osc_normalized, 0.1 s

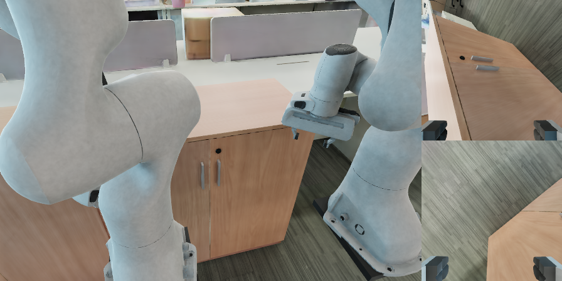R 253 -264 461, 2 3 -100, 63 78 3, 78. L 265 293 447, 53 -53 -67, -50 44 -75, 77. Camera -304 201 941, 78 -20 -59, -24 -97 0

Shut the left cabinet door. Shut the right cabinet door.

[0.006, 0.006, -0.007, 0.000, 0.003, 0.006, -1.00, 0.000, 0.000, 0.000, 0.000, 0.000, 0.000, -1.00]
